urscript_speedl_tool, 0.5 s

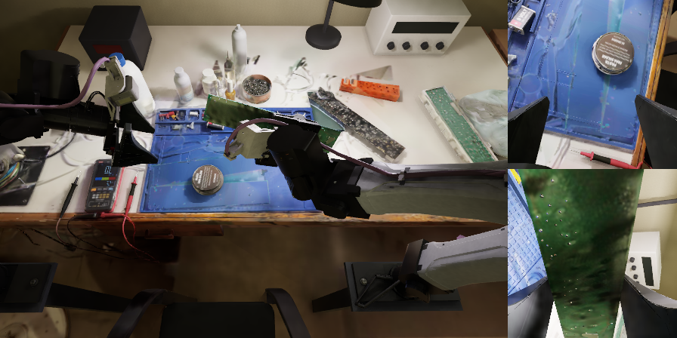R 87 488 372, -20 34 92, 30 -87 39, 59. L -217 493 340, 84 52 17, 27 -13 -95, 86. Camera 628, 1 87 49, 100 -1 0

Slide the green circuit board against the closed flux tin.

speedl(in_tool([0.103, -0.024, 0.016, -0.25, 0.25, -0.32]), a=5) # right
rq_move(127) # right
speedl(in_tool([0.007, -0.002, -0.012, -0.10, 0.17, 0.05]), a=5) # left
rq_move(0) # left
